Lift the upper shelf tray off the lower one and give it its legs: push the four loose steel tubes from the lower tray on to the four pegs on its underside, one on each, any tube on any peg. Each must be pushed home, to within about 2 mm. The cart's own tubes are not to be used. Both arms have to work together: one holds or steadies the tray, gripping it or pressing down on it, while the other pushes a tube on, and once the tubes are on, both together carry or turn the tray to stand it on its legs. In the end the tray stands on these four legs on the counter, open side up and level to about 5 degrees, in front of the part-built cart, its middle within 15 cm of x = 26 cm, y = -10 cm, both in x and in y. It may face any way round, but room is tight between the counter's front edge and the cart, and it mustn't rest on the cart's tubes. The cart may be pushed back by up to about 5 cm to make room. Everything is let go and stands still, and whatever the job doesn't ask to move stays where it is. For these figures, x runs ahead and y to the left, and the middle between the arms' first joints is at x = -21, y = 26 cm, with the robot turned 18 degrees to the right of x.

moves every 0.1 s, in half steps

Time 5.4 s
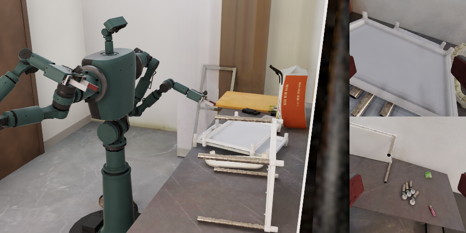C520 R428598590588536469479472406086e329621572 L557677782588536468477473406086e441699820

R519506500511502496466 L503504501507508502460
R537512497524504491466 L504514505514516503460
R568522494544506486480 L509520507525530506472
R595530493559508481500e572516440 L512528509534542507490
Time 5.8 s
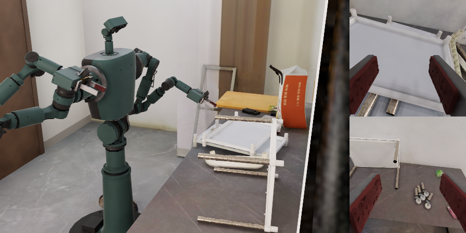C520 R439601589590535474473498404052e335623568 L558680782580543458461483409044e450696836

R612536493568508477500e604536424 L513528512541550507500
R619540495574506475500 L514530514544552510500
R621540494574508475500 L516530515544552510500
R624538496574508475500 L518528515543554508500
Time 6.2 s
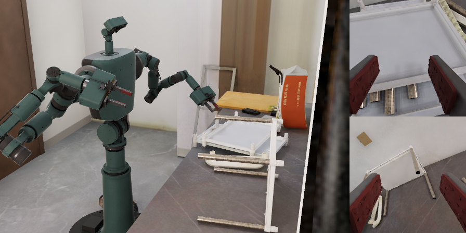C520 R464608587595528485472554420052e360636555 L560687783557562446428506430043e473676867

R620542501577508477500e666638495 L517528517543552508500
R613546506580508480500e644640527 L517526517543552508500
R597550520580504486500 L519524517543552508500
R582554532580500492500 L519524517541552508500
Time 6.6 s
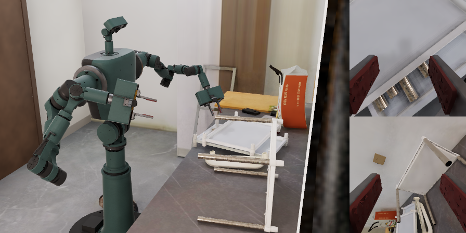C520 R486617589598521495478592466052e386662560 L562693785531581451406517469043e496651877

R565558545581496500500 L521522518541552508500
R551562554582494504500 L521520518543552506500
R543562559581492507500 L522516513543552506500
R540564562582490509500 L521518511541552507500
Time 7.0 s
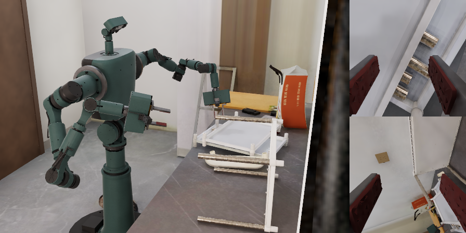C520 R497630600597522513475594523052e394678574 L566699789510595471402515515043e514641868

R536558559577490506500 L520516510537548508500
R534554554570492506500 L519516510534544507500
R526544544556494507500 L515512507527534505500
R521534535544494505500 L513512506523526504500
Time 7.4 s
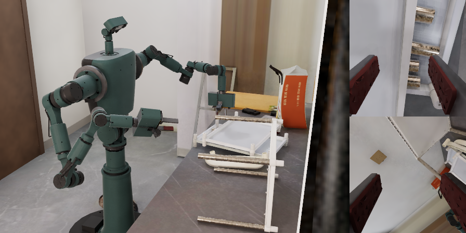C520 R503640610595517527469573562052e394690590 L568703791500600493411503546043e525642855

R513520523530496502500 L508508505516518503500
R508514516520498501500 L506504504509510501500
R505506509509498501500 L504504505504504501500
R501502504 L501502504
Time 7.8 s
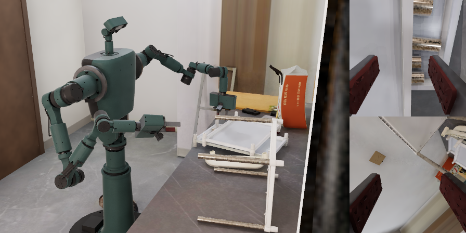C520 R505643612594514531468564570052e394693596 L569703791499600498415500553043e527642851

L500502506
L502502506
L501502504
L501502504
L500502506
L500502506
L501502504
L501502504
L502502506
L502502506
L501502504
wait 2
L499512504
L497522503
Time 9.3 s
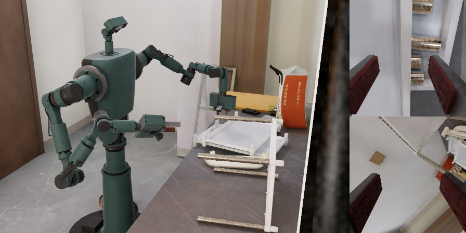C520 R505643612594514531468564570052e394693596 L569705792499600499415499552043e527643851

L497540503
L497554503
L496552501
L496548501
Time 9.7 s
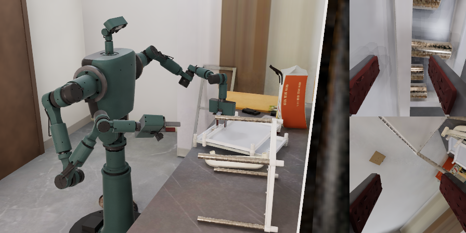C520 R505643612594514531468564570052e394693596 L569714792499600499415500552043e525647851

L498532501501498502487
L498520501501498502487
L501508502500500500465
L501502502500500500470
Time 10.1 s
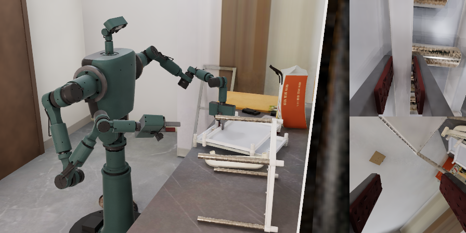C520 R505643612594514531468564570052e394693596 L569718792498600499414499552015e525649850

L500500500500500500484
L500502500500500500487
L501502502500500500487
L501500502500500500487
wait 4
R503510514509500507500 L500484500
R506518528520498514500 L500468500
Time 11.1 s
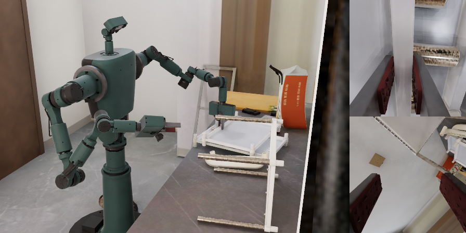C520 R505644614594516531465559573052e395693597 L568717792497600499415498552013e525648850

R511532553537496525500 L497438499
R515546571550496533500 L499412498
R517554583557494539500 L473410484499498498490
R517556589562494541500 L445420471499496498490
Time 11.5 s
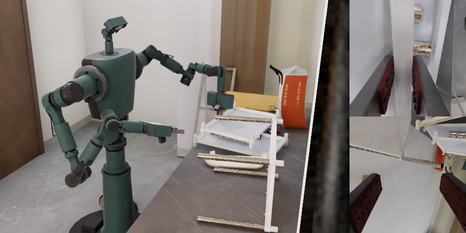C520 R508654629587525542453517587052e401696606 L564700790498600500414498551013e527643851

R519556593562492543500 L422450460500498500490
R517558594564492543500 L409474454501498497490
R516556592564494543500 L402488453501496497490
R516556592564494543500 L401492451
